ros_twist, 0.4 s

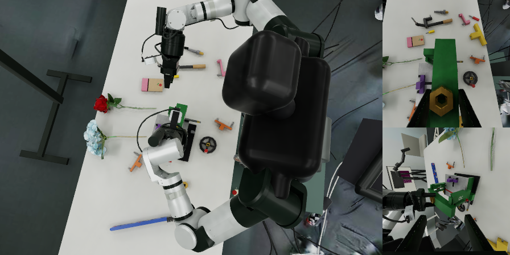R 369 -141 298, -4 79 -61, 5 -61 -79, 69. L 306 38 241, -1 -50 -86, -100 1 0, 46. Camera 198 234 1250, 5 -22 -97, -98 -22 0

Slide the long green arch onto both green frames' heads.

right_twist: {linear: {x: 0.000, y: 0.000, z: 0.000}, angular: {x: 0.00, y: 0.00, z: 0.00}}
right_gripper: {position: 0.071}
left_twist: {linear: {x: 0.011, y: -0.001, z: 0.000}, angular: {x: 0.00, y: 0.00, z: 0.00}}
left_gripper: {position: 0.000}
